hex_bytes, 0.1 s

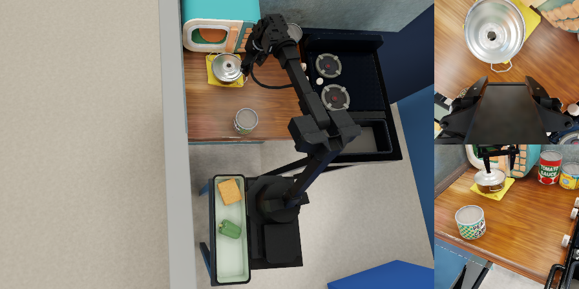R 172 596 373, 0 100 -3, 75 2 66, 49. Camera 770, 12 96 24, 99 -13 0

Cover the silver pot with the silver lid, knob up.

7EF80E7F67FB7FE7F21FA
